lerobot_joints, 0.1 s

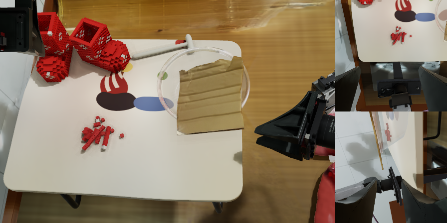R joints -9 108 20 42 -74 50, 245 -96 53, 34 92 -20, -15 -16 -98, 37. L joints 10 85 110 -88 6 11, 268 268 317, 46 -2 -89, -4 -100 1, 87. Camera -12 -13 727, 40 13 -91, 5 -99 -12
{"right_j1.pos": -8.8, "right_j2.pos": 108.4, "right_j3.pos": 20.3, "right_j4.pos": 41.7, "right_j5.pos": -73.5, "right_j6.pos": 49.6, "right_grip.pos": 43, "left_j1.pos": 10.5, "left_j2.pos": 84.8, "left_j3.pos": 109.6, "left_j4.pos": -88.3, "left_j5.pos": 6.1, "left_j6.pos": 10.8, "left_grip.pos": 100}

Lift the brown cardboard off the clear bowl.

{"right_j1.pos": -8.3, "right_j2.pos": 108.3, "right_j3.pos": 20.3, "right_j4.pos": 41.4, "right_j5.pos": -75.2, "right_j6.pos": 50.0, "right_grip.pos": 41, "left_j1.pos": 10.5, "left_j2.pos": 84.8, "left_j3.pos": 109.6, "left_j4.pos": -88.3, "left_j5.pos": 6.1, "left_j6.pos": 10.8, "left_grip.pos": 100}
